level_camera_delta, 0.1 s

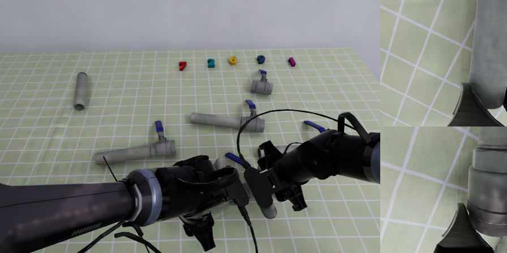R 164 518 248, -15 95 29, -40 -33 86, 43. L -8 506 171, -7 98 20, 38 21 -90, 32. Camera 551, -2 78 62, 100 2 0

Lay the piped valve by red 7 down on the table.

R450485531505505503488 L461492537519503501489
